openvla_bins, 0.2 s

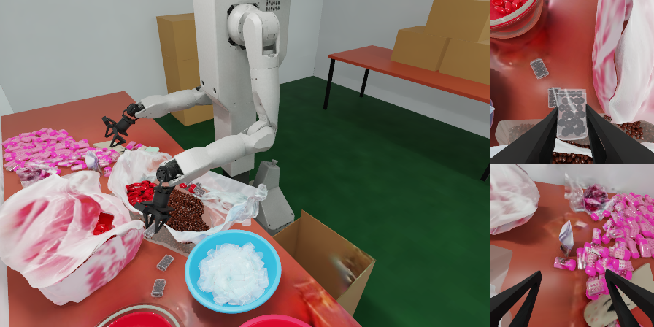R -711 -120 1548, -69 72 10, -55 -60 59, 89. L -342 239 1089, -29 95 7, -87 -30 40, 37. Base. Camera 967, 0 -83 -56

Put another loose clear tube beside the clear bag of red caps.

128 128 128 128 128 128 251 103 159 115 127 136 135 73 128 128 128
